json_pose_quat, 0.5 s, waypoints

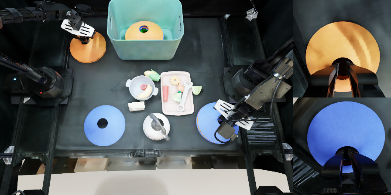R -186 -319 54, -11 8 -99, 62 78 0, 7. L 229 316 55, 12 -4 -99, -33 -94 0, 11. Camera -318 18 814, 31 -1 -95, -1 -100 1
{"right": {"position": [-0.186, -0.319, 0.054], "rotation": [0.063, -0.328, -0.942, -0.021], "gripper": 0.007}, "left": {"position": [0.229, 0.316, 0.055], "rotation": [0.010, 0.984, -0.168, 0.064], "gripper": 0.011}}

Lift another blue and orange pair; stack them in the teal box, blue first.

{"right": {"position": [-0.186, -0.319, 0.063], "rotation": [0.077, -0.328, -0.941, -0.025], "gripper": 0.045}, "left": {"position": [0.230, 0.315, 0.064], "rotation": [0.014, 0.983, -0.168, 0.074], "gripper": 0.045}}
